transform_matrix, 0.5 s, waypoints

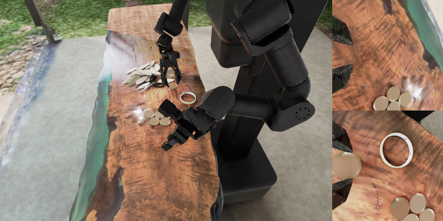R 165 -188 23, -13 41 -90, 96 28 -1, 53. L 279 252 113, 37 -31 -88, -64 -77 0, 40. Camera 371 778 917, -11 -65 -75, -99 17 0
right matrix: -0.244 0.961 -0.130 0.165 0.869 0.276 0.410 -0.188 0.430 -0.013 -0.903 0.023; gripper: 0.053
left matrix: 0.669 -0.644 0.372 0.279 -0.565 -0.765 -0.308 0.252 0.483 -0.004 -0.876 0.113; gripper: 0.040

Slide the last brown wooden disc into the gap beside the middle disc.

right matrix: -0.274 0.952 -0.140 0.268 0.858 0.307 0.412 -0.101 0.435 -0.007 -0.900 0.023; gripper: 0.048
left matrix: 0.669 -0.644 0.371 0.279 -0.564 -0.765 -0.310 0.252 0.483 -0.002 -0.876 0.113
